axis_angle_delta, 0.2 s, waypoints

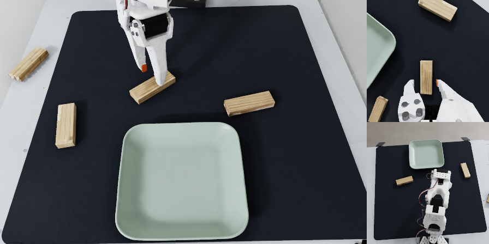R 219 -6 34, 21 -2 -98, -66 -74 -13, 37. Camera 495 96 327, -55 -12 -83, -17 99 -3

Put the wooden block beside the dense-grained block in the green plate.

position: 0.1 0.4 -1.3; rotation: 0.00 0.01 1.00 0.2; gripper: 3.7
